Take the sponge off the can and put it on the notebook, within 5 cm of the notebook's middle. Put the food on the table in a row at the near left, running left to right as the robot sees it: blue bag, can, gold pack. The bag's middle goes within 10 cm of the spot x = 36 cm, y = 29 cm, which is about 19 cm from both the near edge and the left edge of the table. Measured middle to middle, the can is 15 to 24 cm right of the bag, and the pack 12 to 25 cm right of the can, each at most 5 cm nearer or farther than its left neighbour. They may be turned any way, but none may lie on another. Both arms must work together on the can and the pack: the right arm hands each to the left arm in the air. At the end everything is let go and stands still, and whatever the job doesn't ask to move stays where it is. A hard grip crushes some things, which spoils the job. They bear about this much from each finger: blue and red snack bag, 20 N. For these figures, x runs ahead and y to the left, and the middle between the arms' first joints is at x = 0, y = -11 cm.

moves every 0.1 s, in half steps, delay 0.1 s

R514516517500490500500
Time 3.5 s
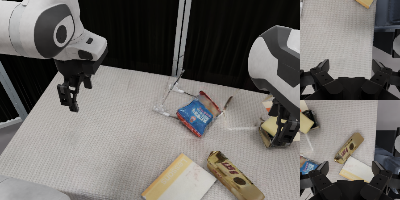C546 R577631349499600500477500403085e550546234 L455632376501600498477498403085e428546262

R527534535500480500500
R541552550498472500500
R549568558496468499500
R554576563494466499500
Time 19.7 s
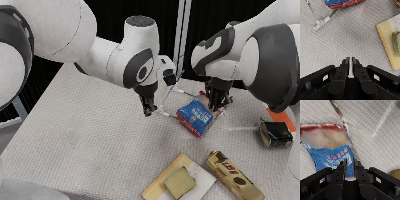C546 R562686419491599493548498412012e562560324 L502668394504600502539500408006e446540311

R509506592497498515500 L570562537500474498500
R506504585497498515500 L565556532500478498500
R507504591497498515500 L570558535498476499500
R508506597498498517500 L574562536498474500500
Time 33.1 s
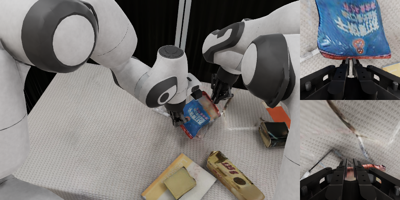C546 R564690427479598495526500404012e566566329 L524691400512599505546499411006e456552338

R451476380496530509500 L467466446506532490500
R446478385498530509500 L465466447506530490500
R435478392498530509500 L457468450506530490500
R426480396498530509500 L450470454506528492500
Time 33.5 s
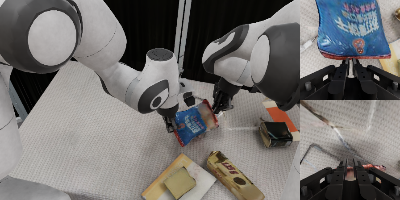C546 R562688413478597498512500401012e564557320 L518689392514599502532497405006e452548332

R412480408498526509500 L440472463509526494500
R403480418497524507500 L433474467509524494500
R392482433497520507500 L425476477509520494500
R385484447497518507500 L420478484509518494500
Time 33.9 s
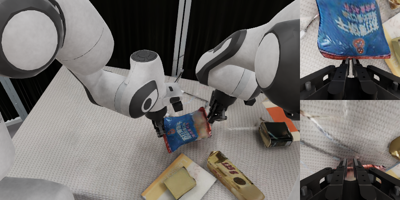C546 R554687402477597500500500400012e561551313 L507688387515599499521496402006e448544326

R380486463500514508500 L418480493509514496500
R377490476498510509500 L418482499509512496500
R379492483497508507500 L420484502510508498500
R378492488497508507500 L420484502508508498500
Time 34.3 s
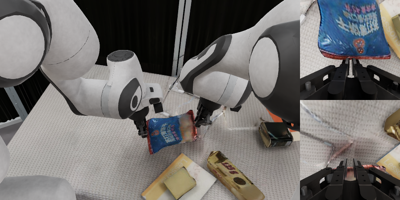C546 R541686399477597502494501400012e557549309 L493687387517599499515497401006e446542319

R376492490497506507500 L420486502508508498500
R374494491497506507500 L420486502506508499500
R375494493497506507500 L418488503504506499500
R375496493497506507500 L420488500504506499500
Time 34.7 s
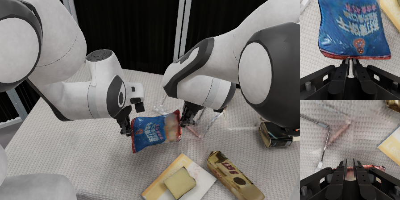C546 R527685398477597503491501400012e554548309 L480687388516599500513498401006e444540316

R375498495497504507500 L422488500503506497500
R376500496497504507500 L421488498503506497500
R375502501497504507500 L421488498503508497500
R373504503495504505500 L421488498503508497500
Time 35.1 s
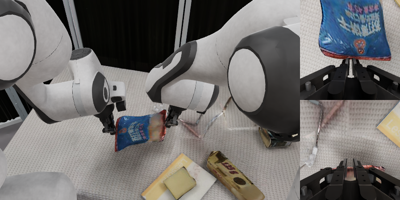C546 R514684397476597505488502401012e550549309 L466687390516599500510499401006e442540314

R374508507495504505500 L423490498501506498500
R374512513497502505500 L423492498501506498500
R374516515497502505500 L425496495501506498500
R373518518 L424498493501508498500
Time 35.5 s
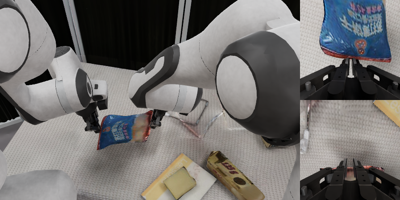C546 R501684396476597505485501401012e546550309 L452686392517599501509499400006e440540314

R373520518497502505500 L424502493500508498500
R373520520497504505500 L424506493500510498500
R373520520 L426512493500510498500
R376522521 L427516495498510499500
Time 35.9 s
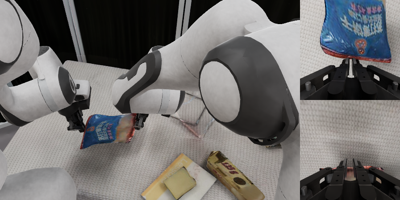C546 R487686395476597504483500401012e541552312 L439687393516599502507501400006e437540315

R376522521499504504500 L429522496498510499500
R378524523 L430526500497510497500
R378524525500504502500 L431528502497510495500
R378524525500504502500 L431530504495512495500
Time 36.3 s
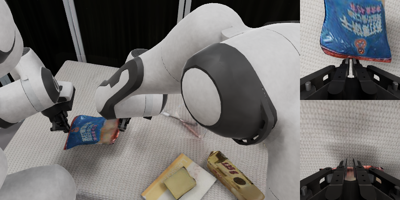C546 R474688395476597505482500402012e535556315 L425688393516599503505502400006e433540317

R378522525 L431532504495512495500
R381522526501504504500 L431532504495510495500
R381522526501504504500 L431532502497510495500
R381522526501506504500 L433532502497510495500
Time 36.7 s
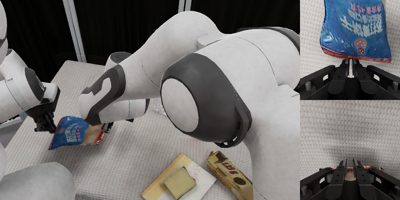C546 R460690395476597505480500402012e529560317 L412691395515599502503501400006e427542322

R381524526 L432530500497510495500
R381524526500504502500 L432530500497510495500
R385524527 L436528501497510495500
R395522525499504502500 L444528499497510495500
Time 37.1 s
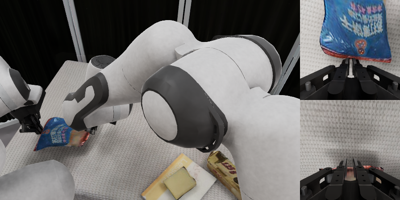C546 R447692395475597506477501403012e522565319 L398694396515599502501501400006e422545327

R409518526 L460524497495510495500
R422516525 L472522496497510495500
R432512524 L481518496497510495500
R438510523500502500500 L488516495496508493500
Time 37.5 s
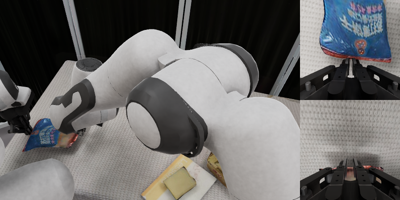C546 R438694396475597506476500403012e517570320 L389697397515599501499501400006e417547330

R443508522 L492514494496508493500
R451508520 L498512492497508495500
R453508517 L502510491497508495500
R455508517 L502510491497508495500
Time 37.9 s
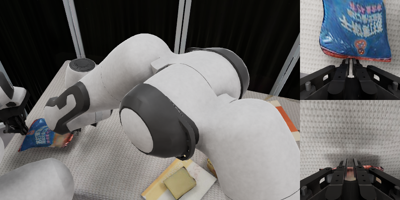C546 R434695396475597507475500403012e515572320 L386698397515599500498501400006e416548332

R453508517 L502510489499508494500
R451508518 L500510490499506494500
R455506517500502500500 L504510489498506492500
R461506517 L510510489496506493500
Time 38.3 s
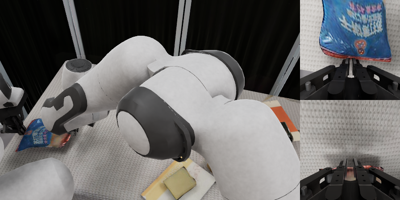C546 R432695397476597507475500403012e514574320 L383698397515599500498501400006e414549332

R467504516 L516508490496506493500
R471504517 L518508490497506495500
R473504517 L520506489499506494500
R473502517 L520506489499506494500
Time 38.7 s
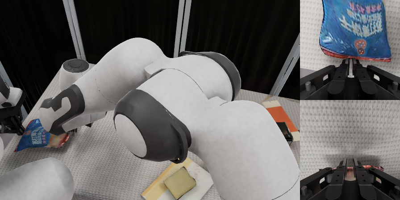C546 R431697397477597506474500403012e513575320 L383698397515599500497500400006e414549333

R473496517 L520506489499504494500
R473490515 L520504491499504494500
R474484512 L520504491499504494500
R474482512 L520504491499504494500
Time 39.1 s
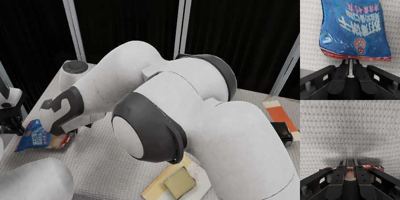C546 R431698397477597506474499403012e512576321 L383699397515599500496500400006e414549333

R474482512 L522504491499504494500
R478492511500500502500 L519510492498504500500
R482500510500500498500 L517516492499504504500
R484510510501500494500 L513522493498502509500
R486516511500500492500 L509526494499500515500
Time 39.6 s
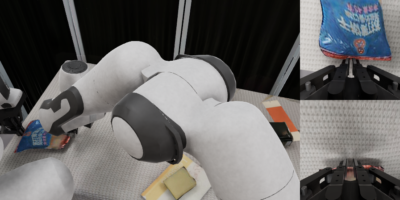C546 R431700396480598504474499403012e511578321 L382700397513599499494500400006e414550334

R487510513501500494500 L508522492501498512500
R487502515 L510516491502498508500
R499494515502500500540 L498510490501498504540
R511490512502500501540 L485504489500498502540
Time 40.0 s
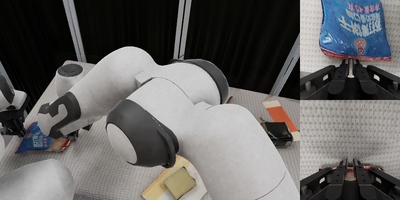C546 R431703396483598503474499403015e510579321 L382702398510599499494499400007e414551335

R523488509502500501540 L473504492500498502540
R534488504502500501540 L466504494500498502540
R532462505503500503540 L472484496500500502540
R530436505503500503533 L479464497500500502540
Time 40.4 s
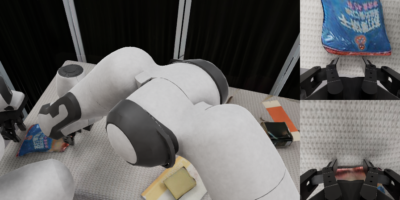C546 R432703396483598504474499403063e510578321 L380701397509600499495499400057e414551335

R530404505502500501522 L493442496500500502528
R531384503500500502509 L505422495501500504515
R549380499 L521412493
R565384495 L535408492502498508500
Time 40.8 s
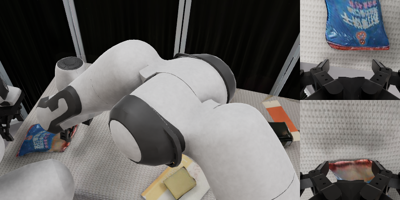C546 R433690397482598505474500403084e513572318 L379693399508600499494499400085e417548330

R589406493 L550414486502498508500
R609426491 L561424481502496508500
R622450487498502500500 L567432478502496508500
R628466484496504501500 L569436480500496508500
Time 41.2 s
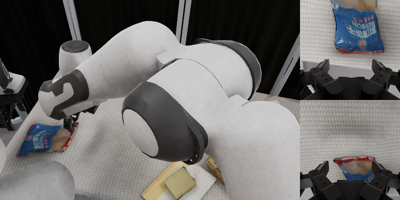C546 R444681398483598505472500404084e520564315 L387683401504600499494499400085e423543323

R625476483497510503500 L567440480500498508500
R621478482495514505500 L566442482502498508500
R617478483496516507500 L547458481503498505500
R617478483496516507500 L528474479
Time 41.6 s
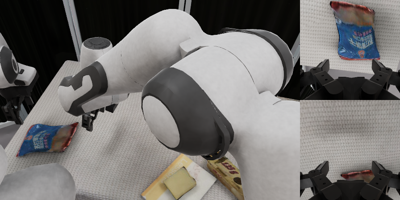C546 R457681397484599503466497406084e526559313 L395676402501600499494499400085e427541317

R615476483496516507500 L513488476
R615476483496518507500 L505496476
R615476483496518507500 L503496479
R615476483496518509500 L504496481
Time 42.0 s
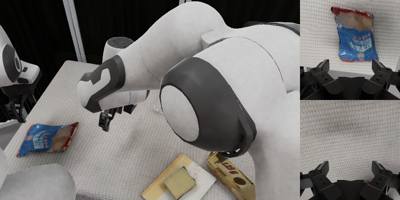C546 R474681396483599501455493411084e532554311 L396675400501600499494499400085e429540314

R613476483496518509500 L502494483
R613478483497518507500 L499494488
R613478483497518507500 L499494494
R611478482497518507500
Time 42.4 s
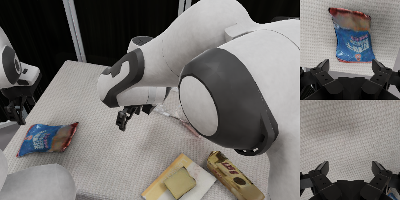C546 R489681395482598500447490416084e538551308 L396674398501600499495499400085e430539313

R611478482498518509500
R611478482498518509500 L501504506
R611478482498518509500 L499504506
R608478481496518507500 L499504504
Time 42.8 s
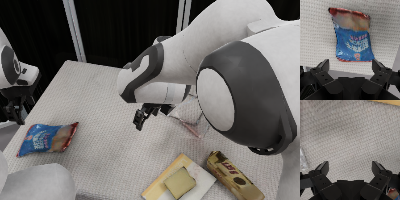C546 R502681395481598499440488421084e542549307 L397674398500600500495500400085e430539312

R608478481496518507500 L499504502
R606480479496518507500 L499504502
R604480479496518509500 L499506502
R604480479496518509500 L499504502
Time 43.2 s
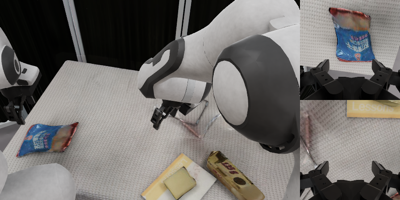C546 R519681395480598499431485429084e547547305 L396674398500600500495500400085e430539312

R602480480496518509500 L499504502
R602480480496518509500 L499504502
R601480482496518509500 L499504502
R599480483496518509500 L499504502
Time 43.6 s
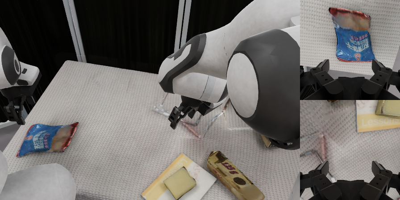C546 R534681395480598497424482437084e551546305 L396674398500600500495500400085e430539312

R599480483496520509500 L499502502
R597480483496520509500
R595482486496518511500
R593482486498518511500
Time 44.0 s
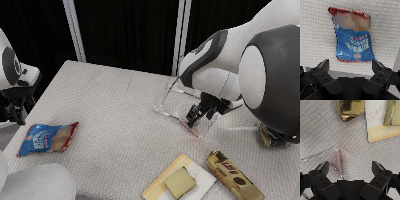C546 R548681394479598496419480445084e554546305 L396675398501600500495500400085e430539312

R594482490498518511500
R593482494498518511500
R592482499498518511500
R593482503498518511500
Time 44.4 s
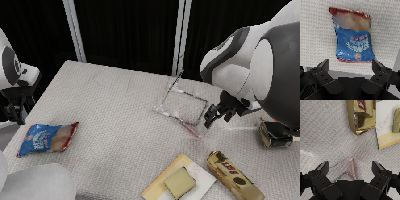C546 R562680393477597496414478455084e558546305 L396674398500600500495500400085e430539312

R594484507498518511500
R594490508498518509500
R595496510496518509500
R595500512496518509500
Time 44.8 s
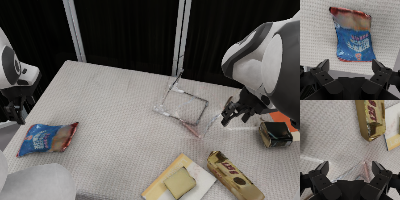C546 R576679392476597496410476464084e562547305 L396674399500600500495500400085e430539312

R596502514496518509500
R598502516498518509500
R598502516498520509500
R598502514498520509500
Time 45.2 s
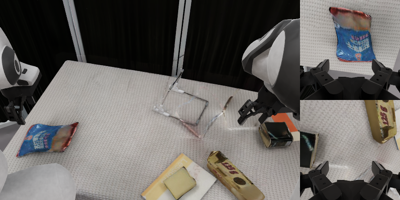C546 R591679393474597495407474474084e565549309 L396674399500600500495500400085e430539312

R598500514498520509500
R596500514498520509500
R569500514500514508500
R561500516500510508500
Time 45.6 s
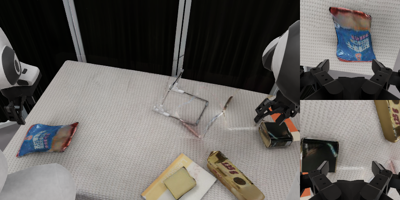C546 R605680393473596495405473484084e569551313 L396674399500600500495500400085e430539313

R553500516502508508500
R551500515502508508500
R546498512504506507500
R542502511504504507500
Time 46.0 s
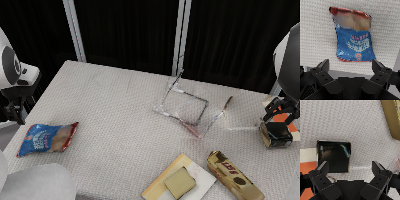C546 R611680394473596494405472488084e571554316 L396674399500600500495500400085e430539313

R535504510504502507500
R529504510506500509500
R527506510506500509500
R527504508506500509500
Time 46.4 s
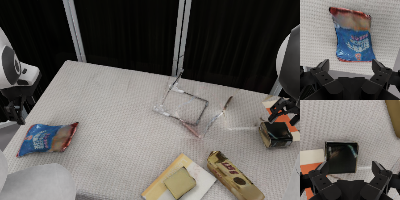C546 R615682394472596494405472489084e573556318 L396674399501600500495500400085e430539313

R527504508506500507500
R527502508506498507500
R521500509506498507500
R516498508506498507500
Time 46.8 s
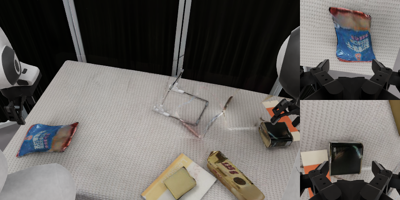C546 R618683394473596493405472489084e574557319 L396674399501600500495500400085e430539313

R512496507506500509500
R510494506508500508500
R510492506508500508500
R511494504505498505500
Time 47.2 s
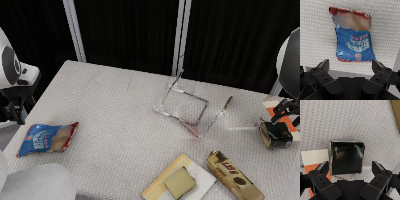C546 R618683395471595495405470489084e575558319 L396674399501600500495500400085e430539313

R507496503
R501498504
R497502505
R497502503
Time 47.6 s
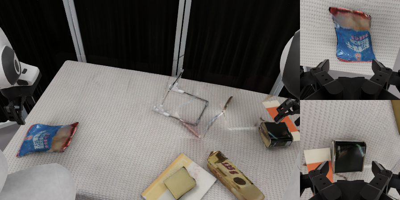C546 R620682395469595496406469488084e575558319 L396674399501600500495500400085e430539313

R496502501
hold
hold
hold
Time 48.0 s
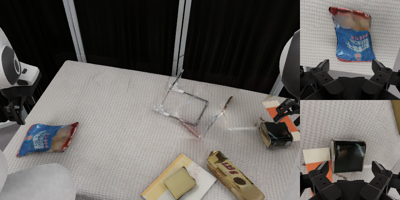C546 R619683395469595496406469488084e576558319 L396674399500600500495500400085e430539313

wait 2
R500506500500504500500
R502512500500508500500
R502512500500510500500
R504516499500512498500
R506520499500514498500
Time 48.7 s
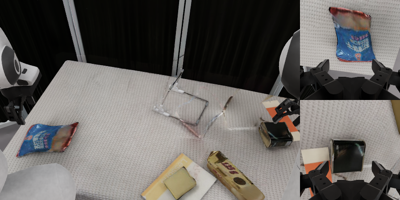C546 R619684396468595497406468489084e576558320 L396674399500600500495500400085e430539313

R505518497500514498500
R505520495500510498500
R505520495500508498500
R505522495500508498500
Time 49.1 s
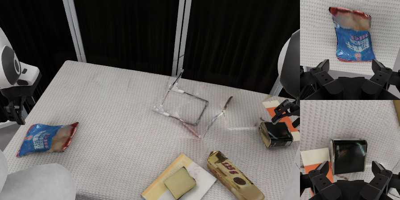C546 R619686396468595497406468492084e576559321 L396674399500600500495500400085e430539313

R503522495500506498500
R503524495500506498500
R501524496
R501524496
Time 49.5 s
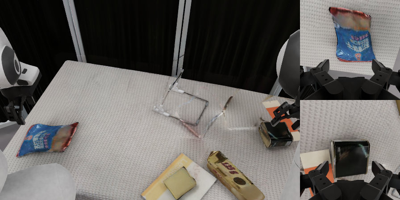C546 R619689396468595497405468493084e576561322 L396674399500600500495500400085e430539313

R500522498
R497516497
R493510497503504497500
R489506496503504493500
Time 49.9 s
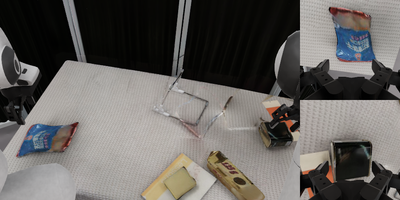C546 R619691396469595497405469494084e576561323 L396674399500600500495500400085e430539313

R486504493502504491500
R481506490501504487500
R476504487501504485500
R476500485500504484500
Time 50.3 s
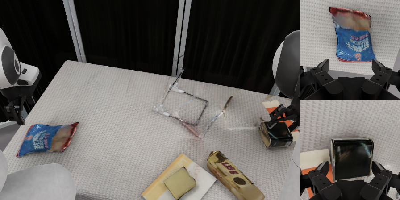C546 R618693397472596499404472494084e575561324 L396674399500600500495500400085e430539313

R477496481500502482500
R480492478500502482500
R481490474499502480500
R479490474499502480500
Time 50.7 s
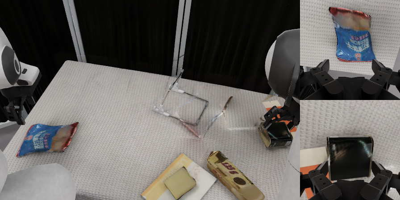C546 R616694398479598500402480493084e572561324 L396674399500600500495500400085e430539313

R479492472499502480500
R477496473499502480500
R477496473497502480500
R479496472497502480500
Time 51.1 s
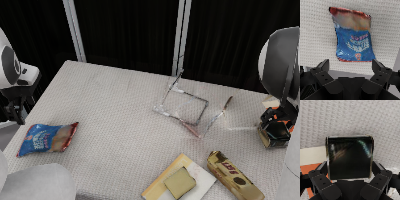C546 R615695398489599500401489493084e568560323 L396674399500600500495500400085e430539313

R479498472497502480500
R479502472500502482500
R481504472499502486500
R483502471500502490500
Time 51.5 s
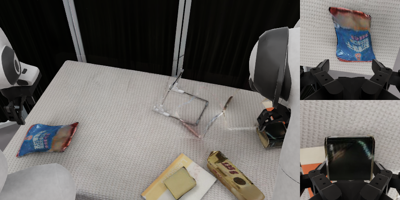C546 R614697398497600501400497493084e565559323 L396674399500600500495500400085e430539313

R485498473499504494500
R490494474
R490492476
R490492476
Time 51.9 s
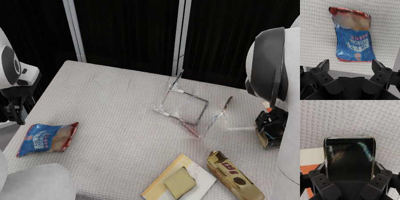C546 R613697398499600501400499494084e564559323 L396674399500600500495500400085e430539313

R490492476
R491492480
R490490484
R494492491
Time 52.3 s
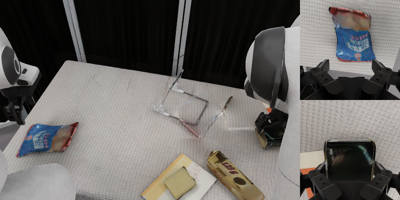C546 R612697395500600500400500495084e564558322 L396674399500600500495500400085e430539313

R497494497
hold
R503500503
R503502505
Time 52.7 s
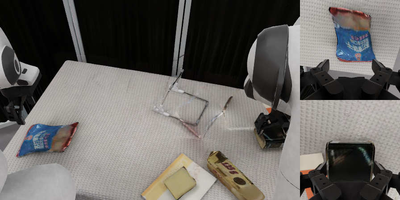C546 R612696394500600500400500495084e564557321 L396674399500600500495500400085e430539313

R503502505
R503502505
R503502505
R503502505
R503502505
R503502505
R503502505
R503502505
R503502505
R503502503
R503504503
R502504501
R502504501
